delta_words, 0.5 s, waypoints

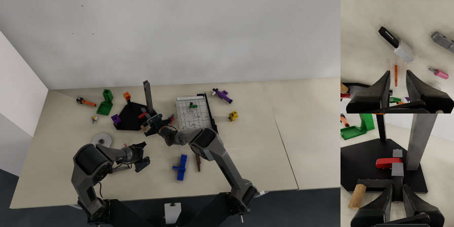R -99 1001 564, -49 52 70, 82 0 58, 17. L -209 995 382, -32 86 39, -79 -1 -62, 25. Camera 992, 0 85 53, 100 0 0

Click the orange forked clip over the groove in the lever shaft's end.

R right 0 tipaway 1 close 17 L right 6 up 16 near 4 tipaway 1 open 1
